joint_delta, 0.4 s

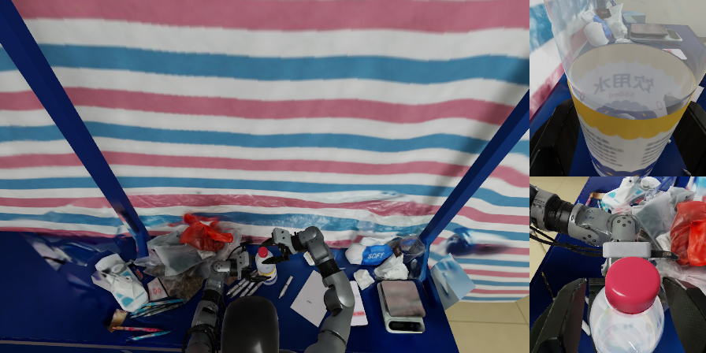R joints -82 -42 35 34 39 17 84, 337 -16 239, -9 91 -40, 100 9 -2, 52. L joints -59 18 -15 50 -17 -7 -76, 340 -24 119, 5 -99 -15, -100 -6 0, 61. Camera -93 -28 1095, 67 0 -74, -3 -100 -2

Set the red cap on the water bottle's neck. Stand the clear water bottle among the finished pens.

R486506499512501503502496 L500500500500500500500459
